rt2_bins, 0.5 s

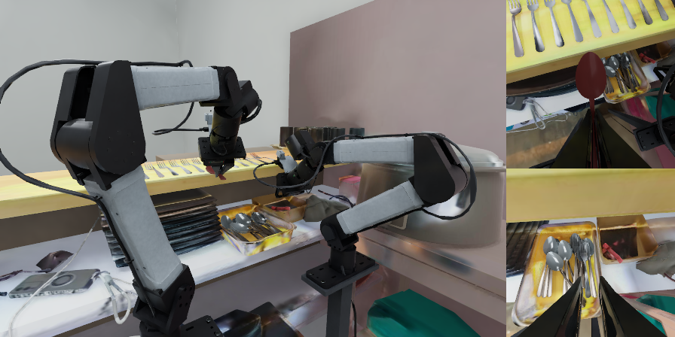R 243 -223 150, 77 -4 -64, -6 -100 -1, 25. L 194 23 262, 61 -15 -78, -26 -97 -1, 7. Camera -401 311 400, 82 -54 -20, -55 -83 0

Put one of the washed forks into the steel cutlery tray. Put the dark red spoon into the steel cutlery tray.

0 132 117 176 127 136 118 191 132 106 83 129 131 131 255
